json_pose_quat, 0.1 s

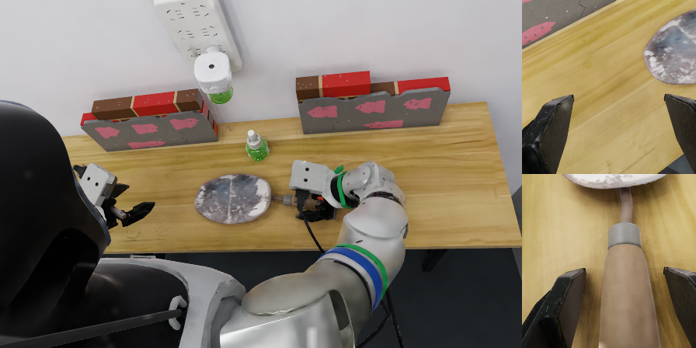R 270 -97 11, 4 72 -70, 100 -7 0, 56. L 237 204 93, 66 -34 -67, -46 -89 0, 67. Camera -17 -189 717, 43 22 -88, 11 -97 -20
{"right": {"position": [0.270, -0.097, 0.011], "rotation": [0.268, -0.673, -0.629, -0.283], "gripper": 0.056}, "left": {"position": [0.237, 0.204, 0.093], "rotation": [0.096, 0.888, -0.216, 0.394], "gripper": 0.067}}

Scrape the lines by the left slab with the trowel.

{"right": {"position": [0.271, -0.098, 0.009], "rotation": [0.265, -0.676, -0.626, -0.284], "gripper": 0.016}, "left": {"gripper": 0.068}}
